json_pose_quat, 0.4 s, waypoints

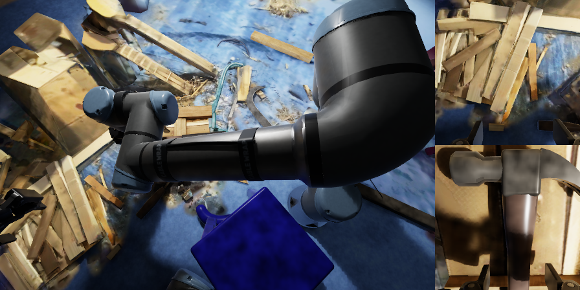R 488 -27 115, -3 -26 -97, 82 -56 12, 61. L 399 316 332, 20 6 -98, 31 -95 0, 75. Camera 144 -11 783, 30 -21 -93, -60 -80 -2
{"right": {"position": [0.488, -0.027, 0.115], "rotation": [0.107, 0.881, 0.454, -0.073], "gripper": 0.061}, "left": {"position": [0.399, 0.316, 0.332], "rotation": [0.015, -0.982, -0.154, -0.106], "gripper": 0.075}}

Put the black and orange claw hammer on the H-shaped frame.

{"right": {"position": [0.487, -0.024, 0.169], "rotation": [0.100, 0.884, 0.454, -0.057]}}
